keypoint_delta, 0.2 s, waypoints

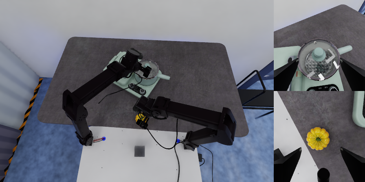R 37 804 260, -23 96 16, 50 -2 87, 88. L 26 685 531, 49 63 60, 78 0 -63, 88. Camera 920, -1 89 46, 100 1 0

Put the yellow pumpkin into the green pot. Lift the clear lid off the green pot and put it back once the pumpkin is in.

R494502501505499490502503492 L505503506499503494501504496
